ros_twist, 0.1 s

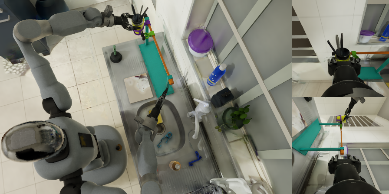R 568 160 313, 69 72 1, -1 -1 100, 44. L 541 631 346, 87 0 -49, 0 -100 0, 76. Camera 347 -166 1444, 8 28 -96, 96 -29 0

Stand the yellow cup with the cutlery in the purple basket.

right_twist: {linear: {x: 0.000, y: 0.000, z: 0.000}, angular: {x: 0.00, y: 0.00, z: 0.00}}
right_gripper: {position: 0.045}
left_twist: {linear: {x: 0.000, y: 0.000, z: 0.000}, angular: {x: 0.00, y: 0.00, z: 0.00}}
left_gripper: {position: 0.041}
